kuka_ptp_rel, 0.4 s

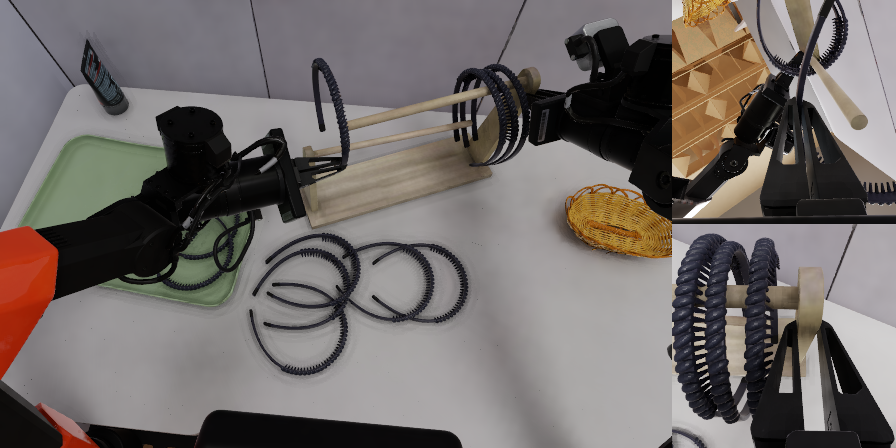R joints 8 109 -95 15 15 -8, 501 -218 215, 78 36 -51, 42 -91 0, 12. L joints -30 102 -60 -28 -29 -145, 376 28 199, 49 -84 -24, 83 37 42, 2. Camera 67 -3 657, 44 5 -89, 11 -99 0

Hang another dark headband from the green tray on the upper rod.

R: GRIP(0.0)
L: PTP_REL {A1 -6.16, A2 9.07, A3 -5.99, A4 -3.16, A5 4.64, A6 -5.71}
L: GRIP(0.0)
